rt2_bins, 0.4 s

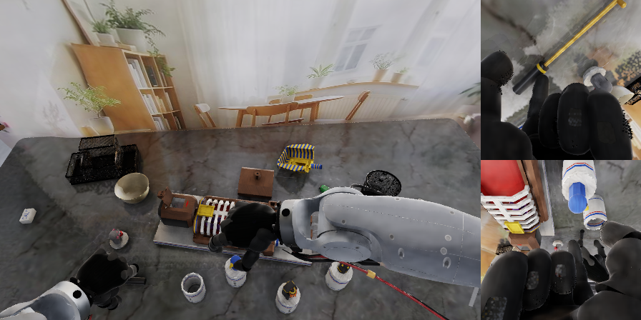R 332 9 144, -39 36 -85, -68 -74 0, 36, tips -20 -128 217, -5 -166 202, -6 -114 116, 1 -118 100, 4 -112 83. L 308 268 28, -11 -8 -99, 99 -10 -10, 36, tips -20 144 197, -10 183 190, -14 134 98, -5 130 90, 3 129 80. Camera 93 -19 711, 66 1 -75, -1 -100 -2

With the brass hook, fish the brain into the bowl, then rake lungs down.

0 128 128 128 128 128 128 149 128 128 128 128 128 128 128 128 128 128 128 128 128 128 128 135 127 127 128 128 128 155 128 128 128 128 128 128 128 128 128 128 128 128 128 128 128
